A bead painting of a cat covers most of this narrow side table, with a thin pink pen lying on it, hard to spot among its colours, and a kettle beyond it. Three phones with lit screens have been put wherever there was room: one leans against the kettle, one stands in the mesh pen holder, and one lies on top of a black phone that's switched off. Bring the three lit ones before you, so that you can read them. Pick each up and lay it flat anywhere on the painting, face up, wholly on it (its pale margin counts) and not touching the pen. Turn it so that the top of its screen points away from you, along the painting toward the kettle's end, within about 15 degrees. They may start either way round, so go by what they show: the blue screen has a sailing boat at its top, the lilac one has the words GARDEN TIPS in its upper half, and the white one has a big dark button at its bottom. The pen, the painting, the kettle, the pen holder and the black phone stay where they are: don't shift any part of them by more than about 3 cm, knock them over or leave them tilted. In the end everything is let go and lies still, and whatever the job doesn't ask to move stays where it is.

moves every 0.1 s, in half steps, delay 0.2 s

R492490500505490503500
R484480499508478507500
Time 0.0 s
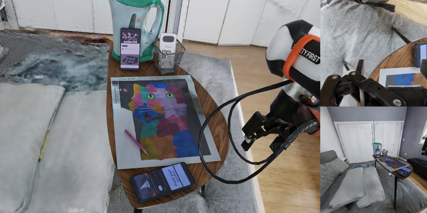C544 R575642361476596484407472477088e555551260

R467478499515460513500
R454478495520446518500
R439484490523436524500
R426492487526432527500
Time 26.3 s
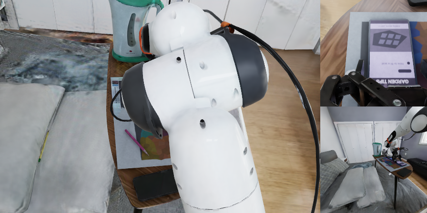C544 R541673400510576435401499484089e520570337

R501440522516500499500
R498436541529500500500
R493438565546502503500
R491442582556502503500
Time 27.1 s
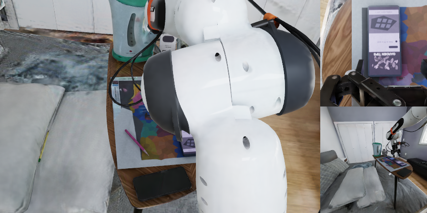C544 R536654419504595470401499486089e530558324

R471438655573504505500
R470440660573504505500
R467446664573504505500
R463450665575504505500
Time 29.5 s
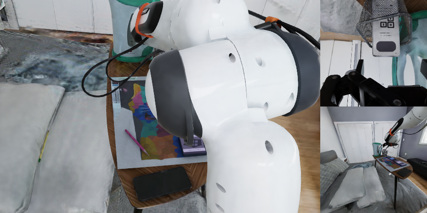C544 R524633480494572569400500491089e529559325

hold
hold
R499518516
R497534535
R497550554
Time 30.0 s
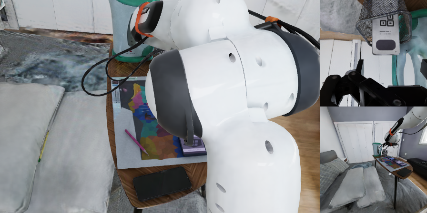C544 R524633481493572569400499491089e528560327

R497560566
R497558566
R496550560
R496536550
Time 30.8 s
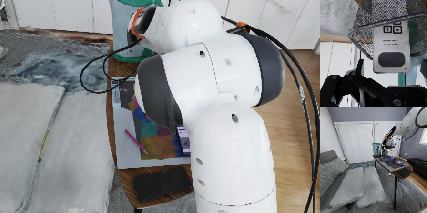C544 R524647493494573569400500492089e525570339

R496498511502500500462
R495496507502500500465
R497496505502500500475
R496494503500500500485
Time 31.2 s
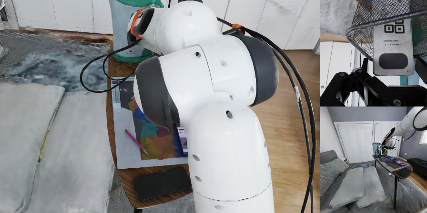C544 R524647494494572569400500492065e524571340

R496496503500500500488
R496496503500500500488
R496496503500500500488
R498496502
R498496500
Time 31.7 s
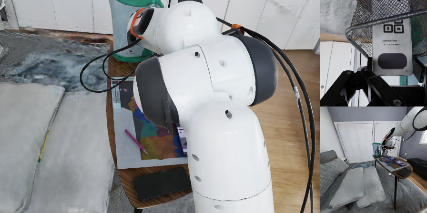C544 R523647494494572569400500492063e524571340

hold
hold
R500478498
R500460498
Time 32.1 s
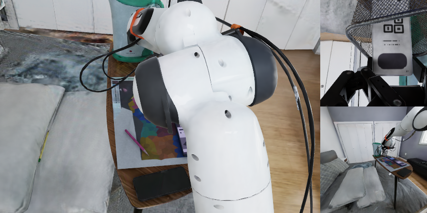C544 R523647495494572569400500492063e524571340

R501444496
R500436492
R499418488
R501404485
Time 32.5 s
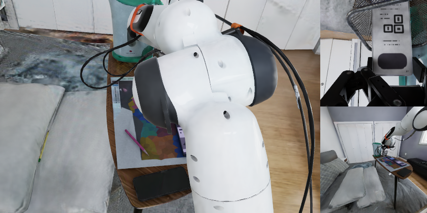C544 R523641496494571570400500492063e524571339

R501388484
R503378483
R503388483
R505402483
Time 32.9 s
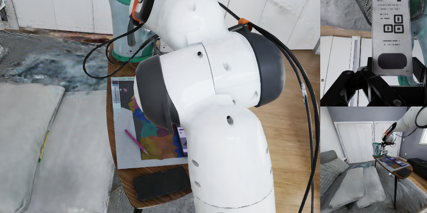C544 R523625497494571570400500491063e525567336

R505440485
R505472485
R505496487
R504504489
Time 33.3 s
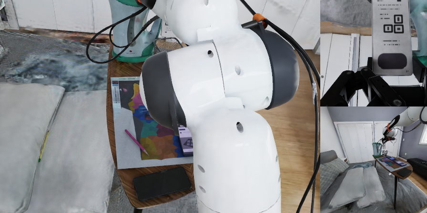C544 R523612496493571570400499491063e527565333

R504504489
R504504489
R504502491
R504502491
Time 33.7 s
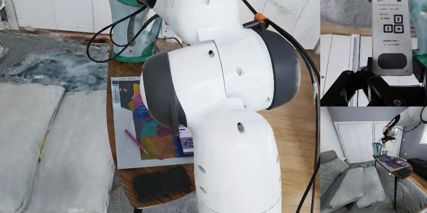C544 R523613495494572569400500492063e527565333

R503502493
R501502494
R501500494
R499500494
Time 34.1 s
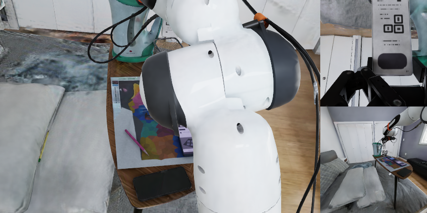C544 R523613495495572569400500492063e527564333

R499498496
hold
hold
hold
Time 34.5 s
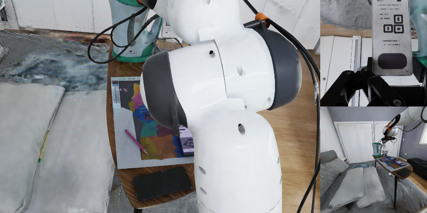C544 R523613494494572569400500492063e527564333

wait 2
R497484496498492498490
R496468493496486499490
R492462483489470496490
R489458478485456497490
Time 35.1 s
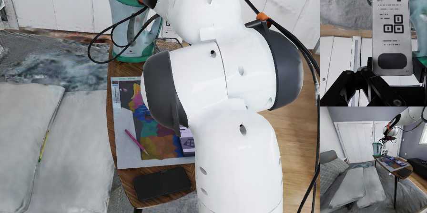C544 R523612493493574567401500490063e528563332

R486468472481442496490
R483478469478432494490
R478490466478426492490
R473502467480424490490
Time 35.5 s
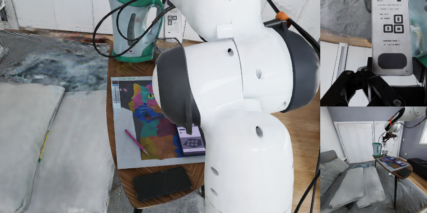C544 R522609487481581555405500468063e532562331

R468512466481422488490
R469522468483422485490
R467534468484422483490
R469544468486422482490
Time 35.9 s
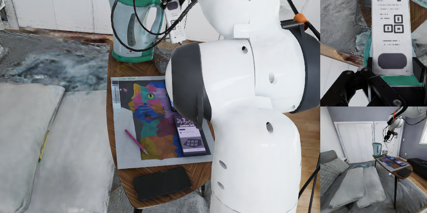C544 R519609476470589534424499435063e536563334

R470550465489422478490
R475556460491422475490
R476558454492424473490
R475560450494424473490
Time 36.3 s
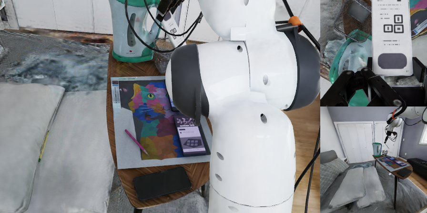C544 R514615466471595513455499411063e536565337

R474564444496422472490
R471568439499422474490
R469572429501422473490
R469572423503422475490
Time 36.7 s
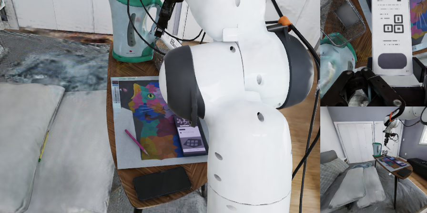C544 R510626456486599499496499400063e533565336

R469570421507422476490
R471572420512422479490
R471574418514422481490
R473574418516420480490
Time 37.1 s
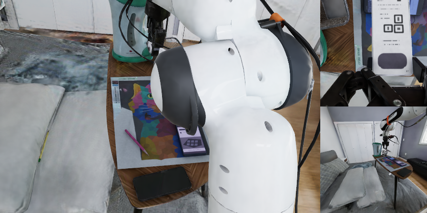C544 R506636444503600498533497406063e531561329

R473574418519420482490
R473572418521420483490
R475570421522420487490
R476568423524420489490
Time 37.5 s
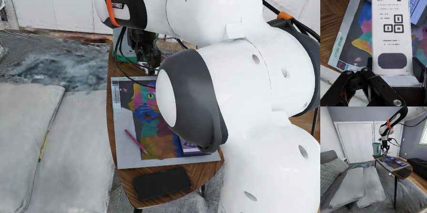C544 R502648434515598509567496426063e533555318

R477564429525422491490
R478562433527422492490
R479554439526424497490
R481548447526428499490
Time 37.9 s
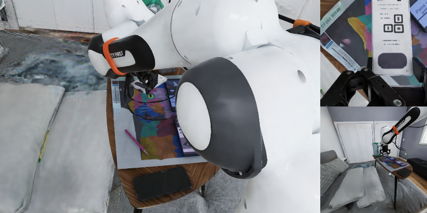C544 R499658424517595527590496456063e538550309

R482540455525434501490
R484534462523440503490
R490532471519446504490
R494528479517452505490
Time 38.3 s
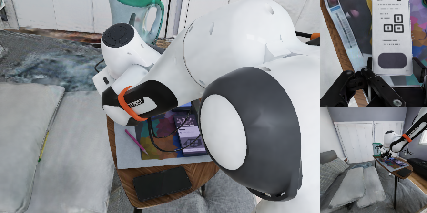C544 R496666417508590542599497488063e542549304

R495532487513464505490
R497534495511474506490
R496532503508486507490
R496532509506494507490
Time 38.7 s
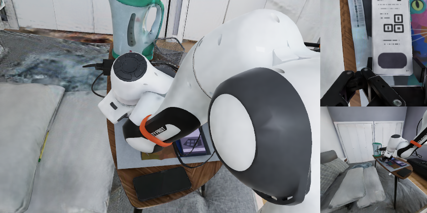C544 R496671413500588548600497506063e543549303

R493524514502498508490
R492516518502500508490
R492508520502502508490
R494502520502502508490
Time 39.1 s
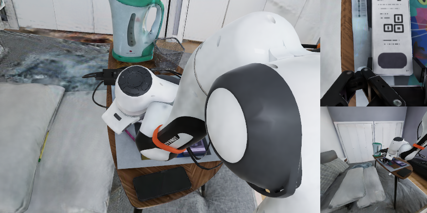C544 R496675411498587549599496510063e543549305

R494500522502502508490
R494500522502502508490
R496502519501502506490
R495502515
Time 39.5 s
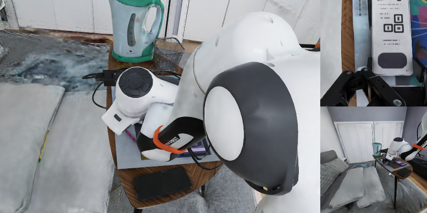C544 R496675412497587550600498510063e542549306

R494502509
R495502505
hold
hold
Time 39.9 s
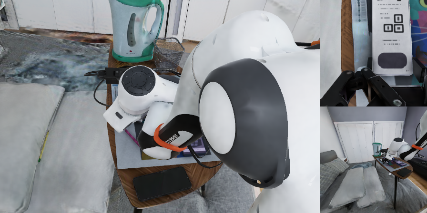C544 R495675414496586550600499509063e541550307

R497498496
R499498496
hold
hold
